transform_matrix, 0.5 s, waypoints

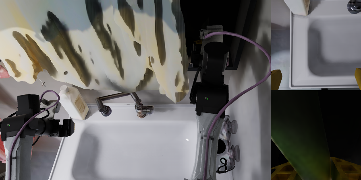R 470 -271 518, 99 0 -13, 0 -100 0, 29. L 275 277 294, 45 1 -89, 2 -100 0, 94. Camera -100 -189 1035, 59 19 -79, 11 -98 -16
right matrix: 0.129 -0.004 0.992 0.470 0.000 -1.000 -0.004 -0.271 0.992 0.000 -0.129 0.518; gripper: 0.029
left matrix: 0.893 0.020 0.449 0.275 0.017 -1.000 0.012 0.277 0.449 -0.003 -0.893 0.294; gripper: 0.094

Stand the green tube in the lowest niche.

right matrix: 0.114 -0.014 0.993 0.516 -0.003 -1.000 -0.014 -0.272 0.993 -0.001 -0.114 0.518; gripper: 0.024
left matrix: 0.894 0.020 0.448 0.274 0.016 -1.000 0.012 0.277 0.448 -0.003 -0.894 0.294
